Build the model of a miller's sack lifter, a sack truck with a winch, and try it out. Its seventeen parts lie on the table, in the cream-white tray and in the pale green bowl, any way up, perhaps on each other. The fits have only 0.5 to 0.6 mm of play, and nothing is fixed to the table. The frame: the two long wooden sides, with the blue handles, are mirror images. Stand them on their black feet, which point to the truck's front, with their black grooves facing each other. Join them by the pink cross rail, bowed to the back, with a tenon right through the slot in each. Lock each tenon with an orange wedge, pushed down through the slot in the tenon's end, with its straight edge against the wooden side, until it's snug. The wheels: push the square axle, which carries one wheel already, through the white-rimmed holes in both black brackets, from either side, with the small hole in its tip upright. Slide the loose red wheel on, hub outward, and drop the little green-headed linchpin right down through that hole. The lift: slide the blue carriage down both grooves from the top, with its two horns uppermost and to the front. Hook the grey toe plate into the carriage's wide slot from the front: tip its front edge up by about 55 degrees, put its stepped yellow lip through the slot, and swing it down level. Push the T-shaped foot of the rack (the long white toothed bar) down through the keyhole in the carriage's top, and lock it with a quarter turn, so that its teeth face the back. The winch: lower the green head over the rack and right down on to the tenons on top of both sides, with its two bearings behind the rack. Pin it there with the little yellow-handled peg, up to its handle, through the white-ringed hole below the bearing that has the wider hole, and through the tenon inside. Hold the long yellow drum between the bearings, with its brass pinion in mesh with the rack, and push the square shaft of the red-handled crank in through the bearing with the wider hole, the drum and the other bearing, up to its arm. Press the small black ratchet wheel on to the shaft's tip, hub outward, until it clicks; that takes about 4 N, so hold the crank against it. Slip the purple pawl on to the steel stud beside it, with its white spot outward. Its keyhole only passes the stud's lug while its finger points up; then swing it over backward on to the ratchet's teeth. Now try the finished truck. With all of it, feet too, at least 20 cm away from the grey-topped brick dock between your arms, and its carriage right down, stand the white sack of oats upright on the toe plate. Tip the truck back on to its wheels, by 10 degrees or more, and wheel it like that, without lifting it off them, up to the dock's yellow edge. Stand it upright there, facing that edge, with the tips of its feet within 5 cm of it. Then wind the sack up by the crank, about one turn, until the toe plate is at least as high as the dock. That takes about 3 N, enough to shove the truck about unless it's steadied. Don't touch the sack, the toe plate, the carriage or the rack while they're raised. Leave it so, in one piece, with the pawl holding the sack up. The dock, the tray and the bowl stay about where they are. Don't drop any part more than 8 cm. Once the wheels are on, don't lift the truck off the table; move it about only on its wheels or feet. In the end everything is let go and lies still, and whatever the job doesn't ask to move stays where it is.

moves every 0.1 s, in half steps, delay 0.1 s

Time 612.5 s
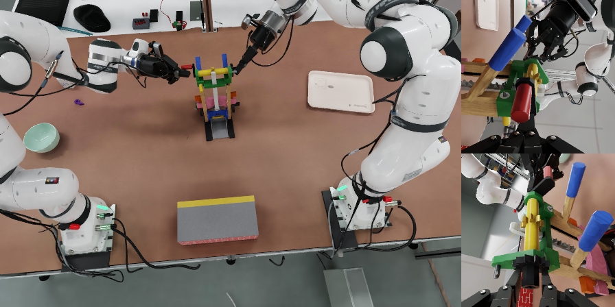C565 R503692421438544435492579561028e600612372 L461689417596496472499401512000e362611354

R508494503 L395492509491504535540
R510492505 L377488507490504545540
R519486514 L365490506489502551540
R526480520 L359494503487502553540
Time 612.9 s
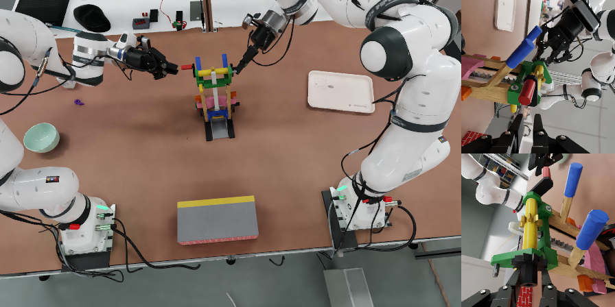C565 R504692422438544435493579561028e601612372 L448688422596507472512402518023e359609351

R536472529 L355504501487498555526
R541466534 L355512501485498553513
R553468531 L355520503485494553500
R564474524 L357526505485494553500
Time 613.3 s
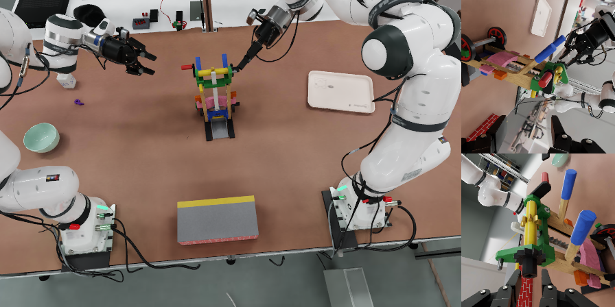C565 R508689426436543436493579561028e602612373 L428688425592528472535410527056e357604344

R578490499 L355530505487492553500
R592506476502494496500 L355532507487490553500
R594516456502492496500 L355534509489488555500
R592520442504492498500 L352536511491486555500
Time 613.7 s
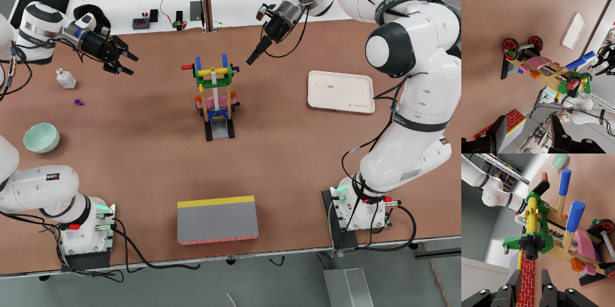C565 R517688428435542436493580559028e605611373 L408691427585546474553424536056e355603341

R577516443504492498500 L352540511491486555500
R565512448504494498500 L350540511493484554500
R546506460504494496500 L348544513493482554500
R533502471504494496500 L346546512493482554500
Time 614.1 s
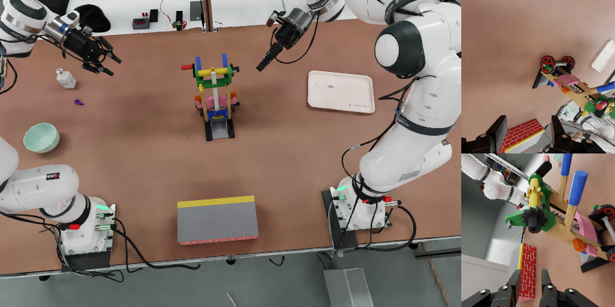C565 R526691423435541436493580559028e608608369 L388697430573564477567441546056e353602339

R524502480506492497500 L346548510495482552500
R522502484506492497500 L346548510495480552500
R519504486506492497500 L346552510498480550500
R519504488506492497500 L346554510498480550500
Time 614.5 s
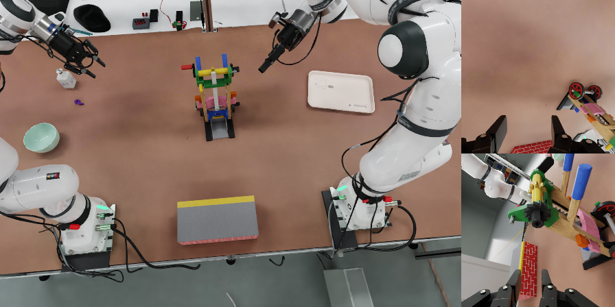C565 R527691422436542436493580559028e609607368 L368704433558579482573459555056e352602339

R515502489504494498500 L348562511500480550500
R509498491 L351568509500478548500
R505498494 L355578507500478546500
R502498496 L357584505502480546500
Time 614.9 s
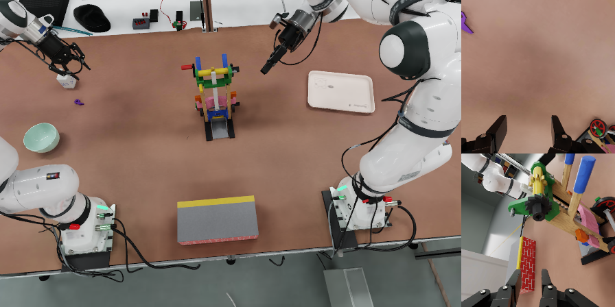C565 R529691420438544435492579561028e609606367 L348712437541590488572476565056e351602339

L361592504502480544500
L367596502504480545500
L377602501504482543500
L386608500506482543500
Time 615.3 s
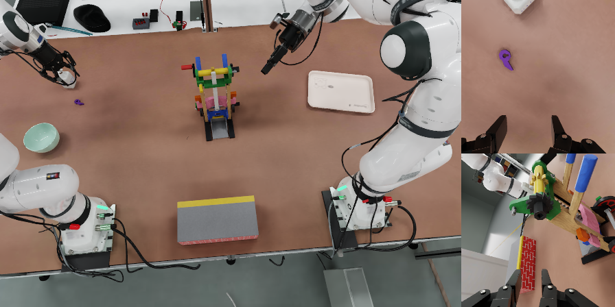C565 R529691420438544435492579561028e610606367 L329725439524597494566489574056e349605343

L410612498507484539500
L428616496507486537500
L454602494503492528500
L471586491502498522500
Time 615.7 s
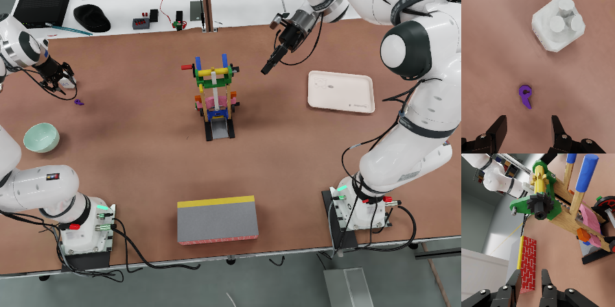C565 R529691420438544435492579561028e610606367 L317742440508600499558496581056e348608349

L479552492501502516500
L481522492501504512500
L479502490499506510500
L479494490499506510500
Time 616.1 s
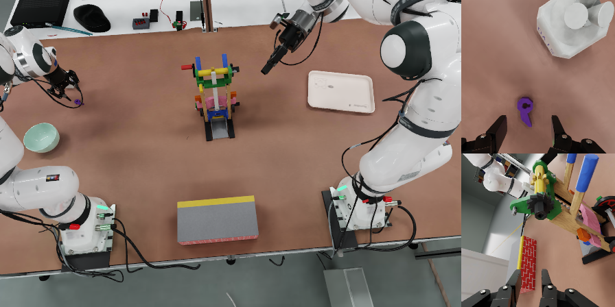C565 R529691420438544435492579561028e610606367 L316751441504600500556498583056e348612353

L481492490499506510500
L481492490499506510500
L487494491499504508500
L495494491
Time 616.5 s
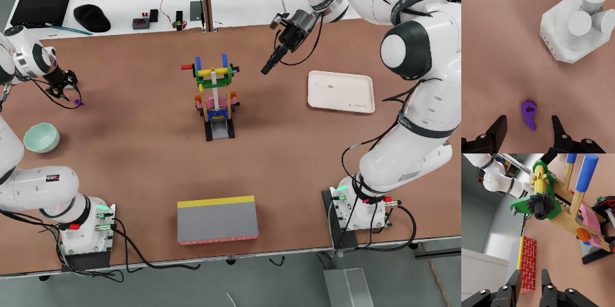C565 R529691420438544435492579561028e610606367 L314751440501600500557500582056e348612354

L499496492
L503496492
L503496494
L500496496
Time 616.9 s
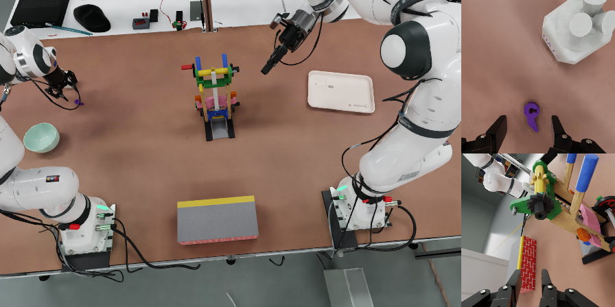C565 R529691420438544435492579561028e610606367 L313751440499600500558501581056e349612353

hold
hold
hold
hold
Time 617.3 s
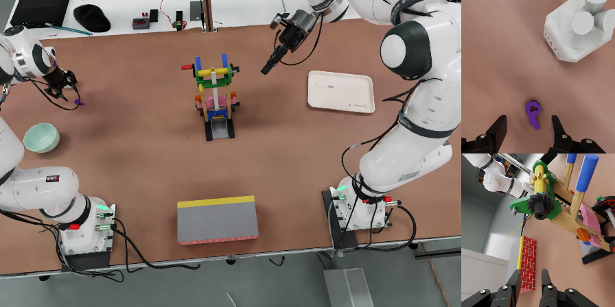C565 R529691420438544435492579561028e610606367 L314750439499600500558501582056e349611353

hold
L500520500
L500534502
L500540502
L499546506
L499546508
L501544510
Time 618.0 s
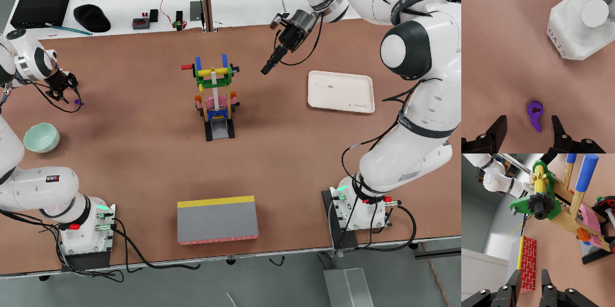C565 R529691420438544435492579561028e610606367 L313753438499600500558501582056e349612354

L503540512
L503538512
L505536514
L505536514
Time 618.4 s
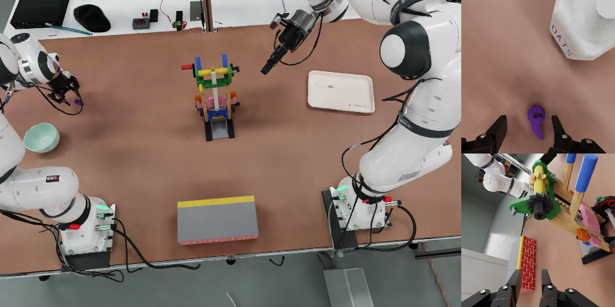C565 R529691420438544435492579561028e609606367 L313757438498600499558502581056e348614356

L505534514
L505528516
L507522517
L507518517
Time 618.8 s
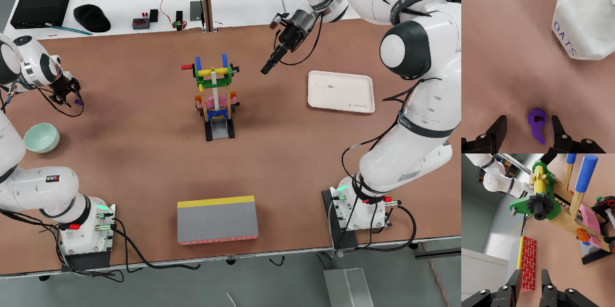C565 R529691420438544435492579561028e609606367 L313760437498600499558502581056e348615357

L506516519
L507516517
L505514516
L503512514
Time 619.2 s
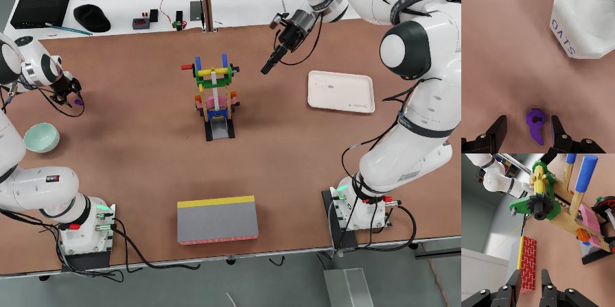C565 R529691420438544435492579561028e609606367 L313760438498600499558502581056e348615358

L501508512
L499504506
hold
L498496498
